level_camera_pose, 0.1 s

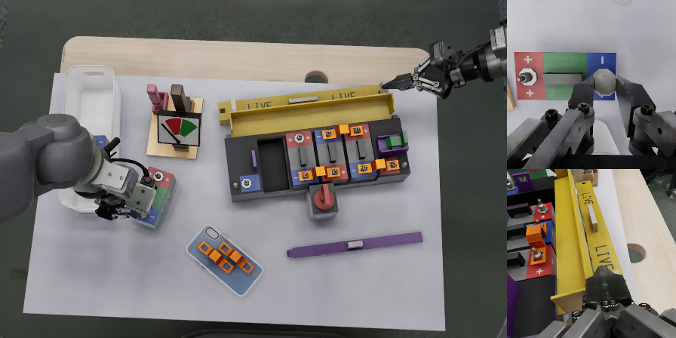R 251 1127 468, -85 52 -3, -3 1 100, 0. L -207 1138 232, 24 97 -9, -33 0 -94, 19. Camera 1230, 0 97 26, 100 0 0
R563782367415552497497501600000 L448784308524597491467500406019

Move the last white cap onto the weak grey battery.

L448780308524597491467500406000
